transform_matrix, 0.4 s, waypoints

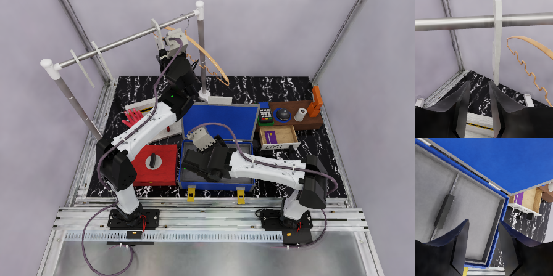R 210 -45 191, 82 -11 -56, 28 -77 58, 38. L 447 165 431, 82 56 12, 57 -82 -5, 24. Camera -171 12 947, 50 0 -86, 0 -100 0
right matrix: 0.493 0.283 0.823 0.210 0.631 -0.767 -0.114 -0.045 0.599 0.575 -0.557 0.191; gripper: 0.038
left matrix: -0.070 0.565 0.822 0.447 -0.112 -0.823 0.557 0.165 0.991 -0.054 0.121 0.431; gripper: 0.024

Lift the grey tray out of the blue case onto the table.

right matrix: 0.666 0.242 0.706 0.204 0.438 -0.892 -0.107 -0.040 0.604 0.381 -0.700 0.170
left matrix: 0.059 0.460 0.886 0.406 -0.074 -0.883 0.463 0.194 0.996 -0.092 -0.018 0.403
